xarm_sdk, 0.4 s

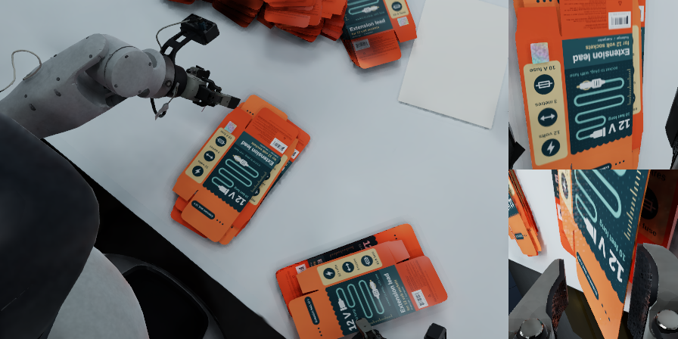R 301 -373 76, 40 67 -62, -31 -54 -78, 34. L 471 108 183, 47 -41 -78, 1 -89 46, 80. Camera 194 -196 1210, 19 15 -97, 62 -78 0
right.set_servo_cartesian([301.3, -372.7, 76.4, -128.6, -0.5, -30.6])
right.set_gripper_position(241)
left.set_servo_cartesian([470.6, 107.5, 183.4, 149.4, -24.2, 14.2])
left.set_gripper_position(562)

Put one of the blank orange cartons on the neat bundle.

right.set_servo_cartesian([304.6, -368.9, 86.2, -129.0, -1.4, -30.7])
right.set_gripper_position(249)
left.set_servo_cartesian([470.5, 107.5, 183.3, 149.4, -24.2, 14.2])
left.set_gripper_position(564)
